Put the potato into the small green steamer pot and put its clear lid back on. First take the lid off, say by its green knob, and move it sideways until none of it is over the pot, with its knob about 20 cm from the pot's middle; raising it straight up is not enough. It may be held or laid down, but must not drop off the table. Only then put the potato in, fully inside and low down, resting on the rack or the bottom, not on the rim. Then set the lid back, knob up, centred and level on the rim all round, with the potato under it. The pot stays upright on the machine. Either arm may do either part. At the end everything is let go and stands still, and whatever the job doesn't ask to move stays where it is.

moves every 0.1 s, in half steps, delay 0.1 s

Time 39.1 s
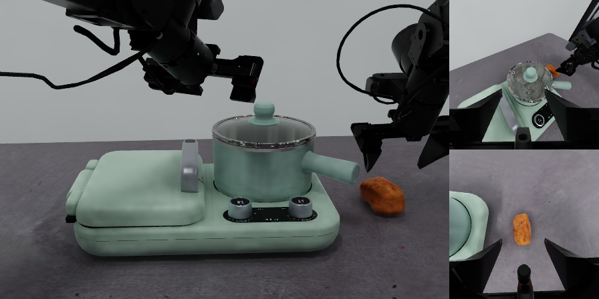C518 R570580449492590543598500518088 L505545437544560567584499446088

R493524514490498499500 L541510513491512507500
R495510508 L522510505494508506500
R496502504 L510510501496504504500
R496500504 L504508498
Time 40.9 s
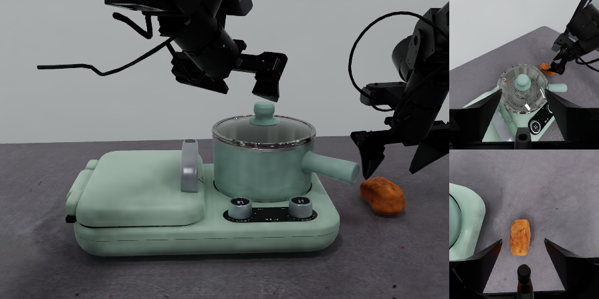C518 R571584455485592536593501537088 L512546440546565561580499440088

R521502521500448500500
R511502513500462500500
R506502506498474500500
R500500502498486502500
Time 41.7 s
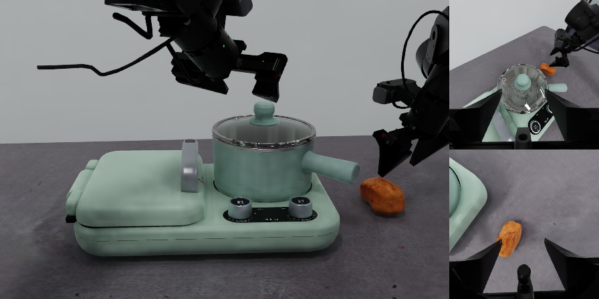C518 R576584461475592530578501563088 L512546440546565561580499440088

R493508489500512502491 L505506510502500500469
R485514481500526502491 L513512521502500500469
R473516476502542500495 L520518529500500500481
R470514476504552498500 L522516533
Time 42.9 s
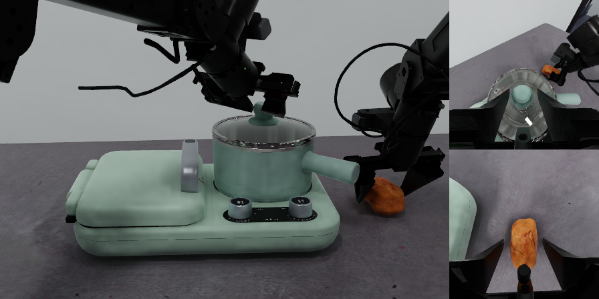C518 R568595454488592536596501529073 L519555449546565560580499440050

R502498504502502498460 L498494504502500500460
R502498502502502498460 L500496502500500500466
R502498502502502498460 L500496502500500500465
R502498502502502498460 L498496502500500500465
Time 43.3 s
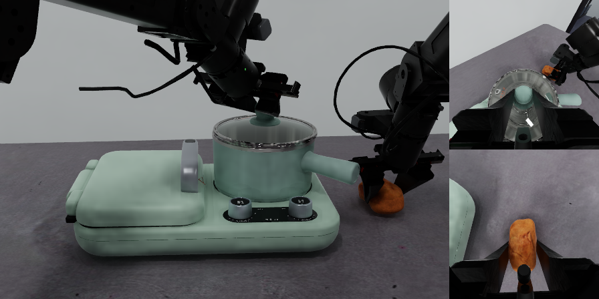C518 R568595455488592536596501529047 L520555449546565561580500440036

R502500502502502500460 L498496502
R502476500 L498472502
R502452500 L500448502
R502412500 L492438501
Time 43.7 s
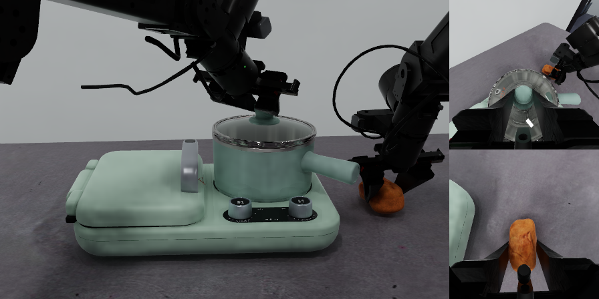C518 R568594455488592537596501528047 L519553449545566559580500440036

R502390500502498500490 L486442499
R500382494504496500490 L451458489
R499386490504494502490 L423458483504500496490
R492400471502492502490 L391462479506500494490
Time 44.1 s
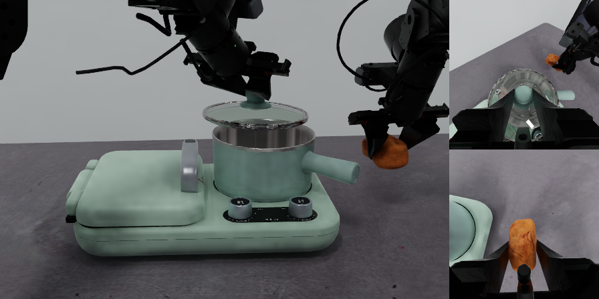C518 R568574456488591540596500529047 L513548447545568558580499440036

R487412455502492502490 L373472478508500495490
R482432441502492502490 L365476473508502497490
R476446436504494502490 L367476473508502497490
R481468449 L389474475508504495490
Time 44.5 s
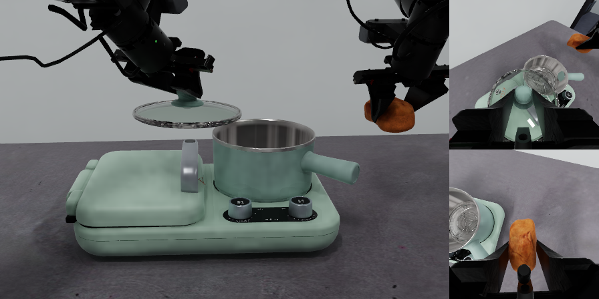C518 R566558448486590542595500532047 L487546442543568559581499442036

R486484463500496502490 L407478478508504495490
R497496482 L439480482508506497490
R499498490 L463480488508506497490
R498498496 L488482493506506496490
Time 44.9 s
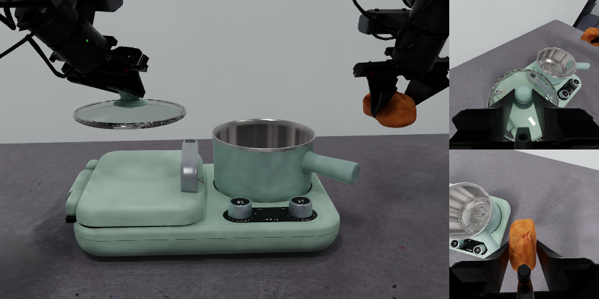C518 R564555443484589542594500534047 L469545438544567560581499442036

R498496498 L500484496504504496490
R498496498 L506484498504504496490
R498496498 L506484498506502496490
R498496498 L504482500506502496490
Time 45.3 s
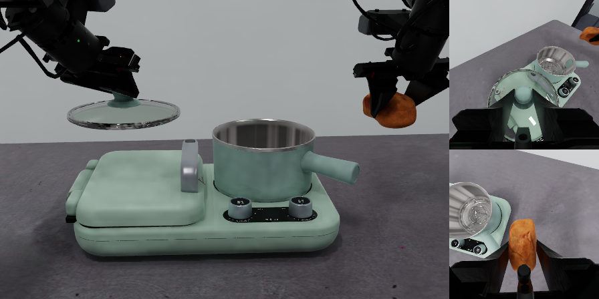C518 R564555442484589542594500534047 L468545438545567559581498441036

L504482500506502496490
L504484502506502498490
L504488502
L502494502
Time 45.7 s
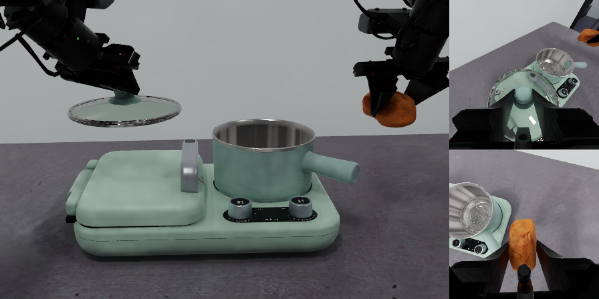C518 R563554442484589542594501535047 L468544438546565560580499440036

L500496500
L500496500
hold
hold
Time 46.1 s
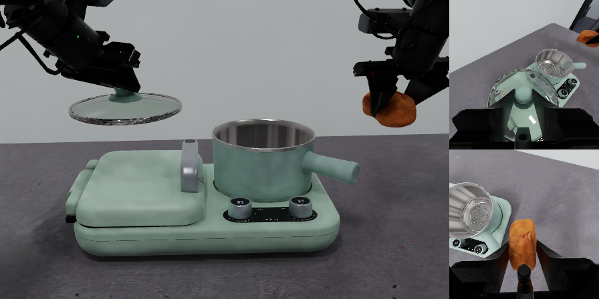C518 R563554442484589542594501535047 L468543438546565561580499440036

hold
R476500502500498500490
R450498505500494500490
R413498510500490498490
R397502513500490498490
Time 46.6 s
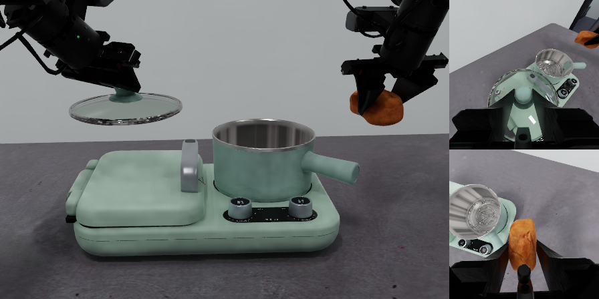C518 R556554442482589542592501538047 L468543438546565561580499440036

R379502514500490498490
R375502516500490500490
R385508517498490500490
R399516515498492498490
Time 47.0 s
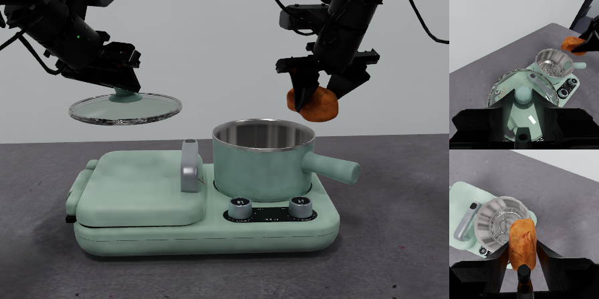C518 R532553445477589540588501548047 L468543438546565561580499440036

R429534513496496496490
R451548513496498496490
R475566516494502494490
R489578521494504494490
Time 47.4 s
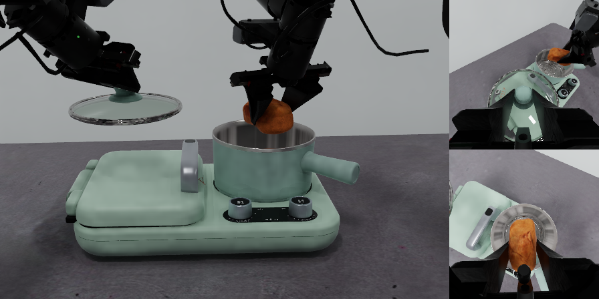C518 R518560447477590536585501552047 L468543438546565561580499440036

R495572516496502496490
R497562512496502496490
R499544510
R502538506
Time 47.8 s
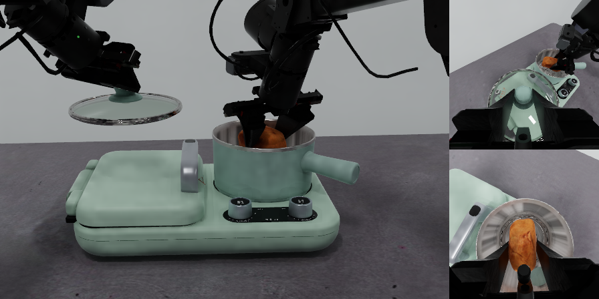C518 R517571448479592533586501552047 L468543438546565561580499440036

R502526506498502498514
R502514506500502498512
R504508504500502498510
R504506504
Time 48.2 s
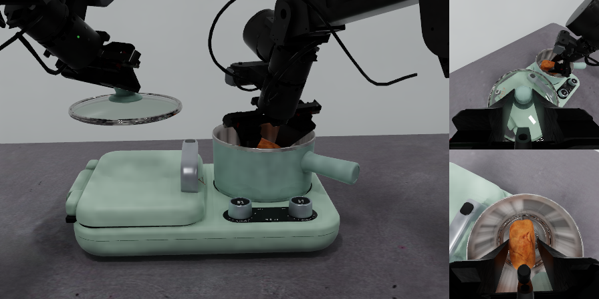C518 R517574448479592533586501552057 L468543438546565561580499440036

R504506504
R504506504
R508482497502502500500
R511458487506502502500
R520430477510500505500
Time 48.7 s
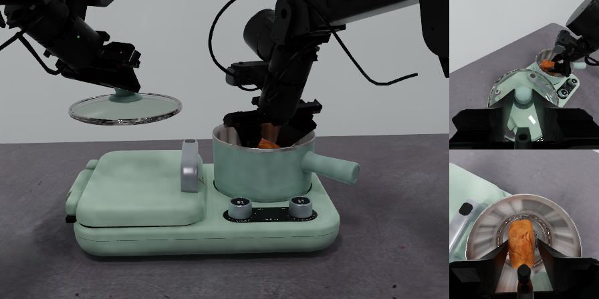C518 R518573448479592534586501551058 L468543438546565561580499440036

R526414472512500507500
R544430475508504505500 L522500505
R559450480504506500500 L545500511
R587476488498510498531 L579502517
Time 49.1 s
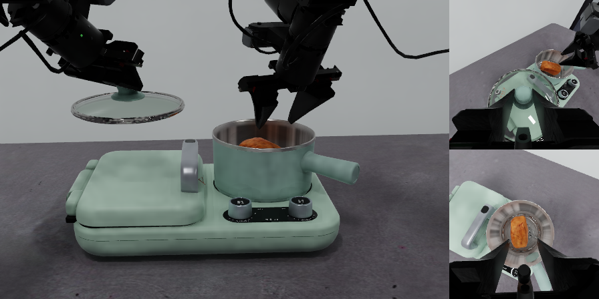C518 R523559444477588541587500549058 L471542438546565561580500440036

R609488491498512498531 L595506524
R623492492498512500518 L612506529
R627490492498512500500 L618506532
R609490493498510500500 L620510530
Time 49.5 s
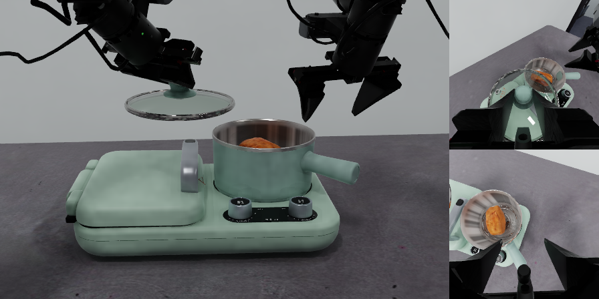C518 R546556443482589542592500539088 L491542442547564560579500438036

R593494492498508500500 L616516530
R559496492 L597528524496494500490
R538496494500500500500 L579538521496494500490
R512498495 L549534517496494502490
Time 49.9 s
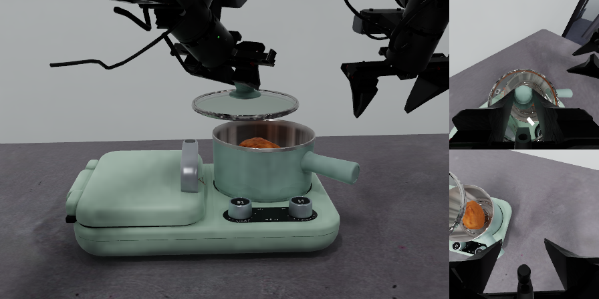C518 R562555443485589543594500533088 L512544447548564560578500438036

R502498494 L529528514
R496498496 L511516509
R496498496 L502512504
R496498496 L500508504
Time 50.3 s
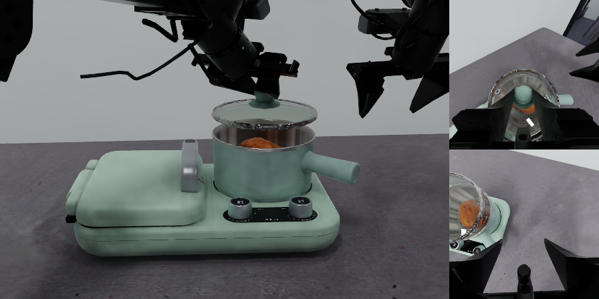C518 R564555443485589543594500533088 L519548449547565560579499439036

R496498496 L498508504
R498498498 L498508502
L500510502
L500510502
